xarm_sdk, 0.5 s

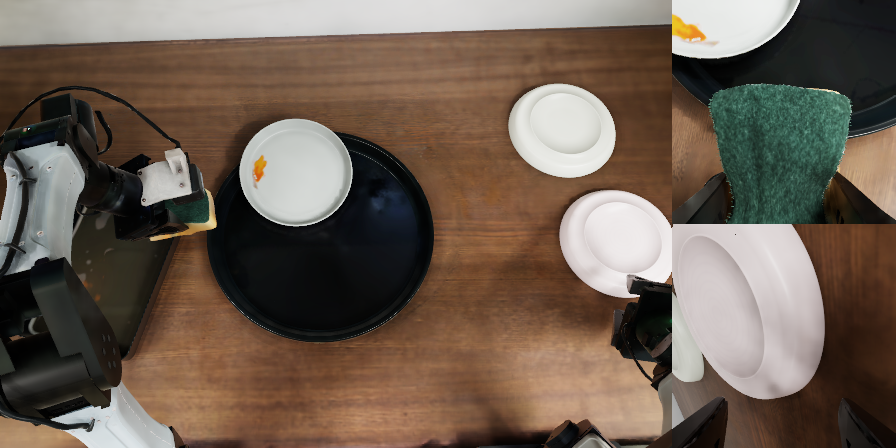R 230 -392 61, 66 -6 -75, -74 16 -66, 55. L 361 258 121, 10 -48 -87, -98 -20 0, 47. Camera 22 37 905, 37 -1 -93, -3 -100 0
right.set_servo_cartesian([230.4, -392.1, 61.0, -138.7, 3.4, -99.1])
right.set_gripper_position(497)
left.set_servo_cartesian([360.7, 257.6, 121.4, -180.0, -29.3, -78.2])
left.set_gripper_position(419)

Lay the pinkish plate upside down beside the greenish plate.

right.set_servo_cartesian([237.5, -406.2, 112.7, -134.6, 0.6, -98.9])
right.set_gripper_position(506)
left.set_servo_cartesian([360.7, 257.6, 121.5, -180.1, -29.2, -78.2])
left.set_gripper_position(388)
